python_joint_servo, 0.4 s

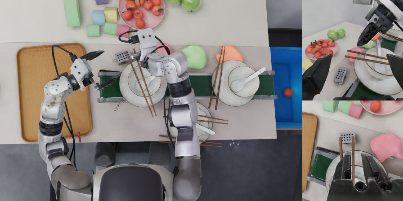R joints -87 -17 14 46 73 83 -31, 399 -21 181, 42 29 -86, 30 -94 -17, 15. L joints -35 37 3 -7 -32 41 -48, 357 76 224, 53 -82 -19, -83 -55 6, 85. Camera 162 1 934, 12 -8 -99, 0 -100 8
right.servo_j([-1.524, -0.300, 0.246, 0.806, 1.278, 1.444, -0.544])
right.gripper.move(0.015)
left.servo_j([-0.614, 0.652, 0.048, -0.124, -0.566, 0.722, -0.839])
left.gripper.move(0.085)

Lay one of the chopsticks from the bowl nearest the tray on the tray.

right.servo_j([-1.507, -0.294, 0.300, 0.810, 1.239, 1.391, -0.471])
right.gripper.move(0.014)
